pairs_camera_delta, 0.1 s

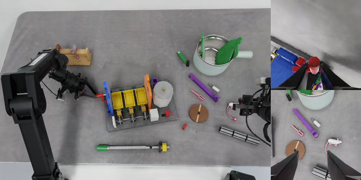R 353 35 687, -7 -21 97, 100 5 9, 39. L -175 19 916, 71 51 49, -14 -58 80, 15. Camera 866, -3 -41 -91

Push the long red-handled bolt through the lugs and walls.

R: position x=+0 y=+0 z=+0 grip=+1 | L: position x=+7 y=-1 z=+1 rotation rx=-2.1 ry=+0.4 rz=-0.1 grip=-15
